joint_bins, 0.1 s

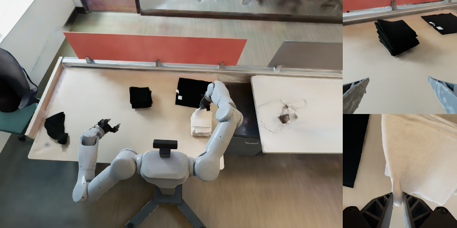R joints 20 -64 -63 -57 -118 16 -65, 509 -225 194, -9 28 -96, -96 -28 1, 9. L joints 139 -44 -134 -111 -38 27 -38, 351 405 203, 76 -30 -58, -37 -93 0, 82. Camera -196 -40 1414, 47 3 -88, 6 -100 0

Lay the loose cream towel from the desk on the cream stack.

126 127 128 130 128 128 128 0 128 128 128 128 128 128 128 255
